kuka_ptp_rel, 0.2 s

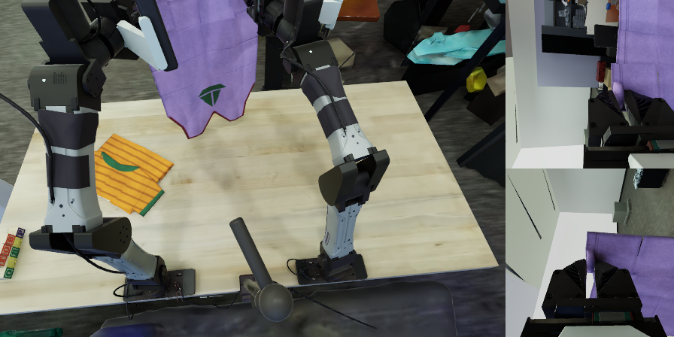R joints 15 110 127 -12 -12 90, 561 -48 514, 89 45 9, 9 3 -100, 11. L joints -5 95 127 -39 15 85, 464 161 530, 93 -34 -11, -15 -7 -99, 12. Camera -112 -20 851, 48 -3 -87, -8 -100 -1

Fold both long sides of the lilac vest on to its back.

R: PTP_REL {A1 0.11, A2 0.85, A3 0.90, A4 0.39, A5 0.16, A6 0.07}
R: GRIP(0.0)
L: PTP_REL {A1 0.46, A2 0.95, A3 1.50, A4 -0.40, A5 0.58, A6 -0.17}
L: GRIP(0.0)
